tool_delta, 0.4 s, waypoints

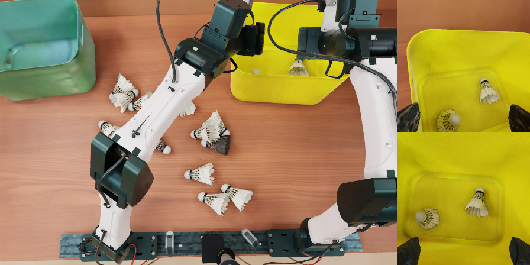R 271 629 433, 0 81 59, 100 0 0, 71. L 111 632 469, 47 56 68, 88 -33 -34, 70. Camera 908, -1 95 32, 100 1 0

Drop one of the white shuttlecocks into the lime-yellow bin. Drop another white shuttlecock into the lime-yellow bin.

R374438452512479477469 L453451430500472553470
